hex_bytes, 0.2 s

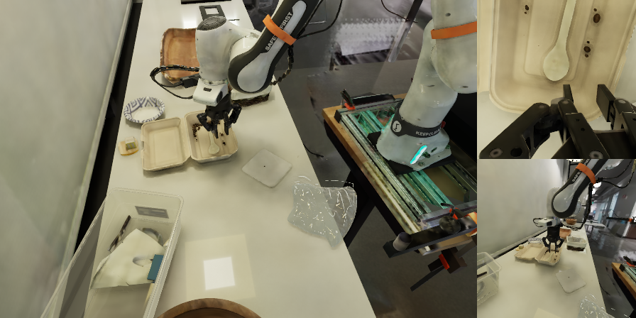R -54 624 658, 2 100 0, 91 -1 41, 32. Camera 716, 0 75 66, 100 0 0

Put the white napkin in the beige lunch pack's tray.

5878A07CE81080C615A3A
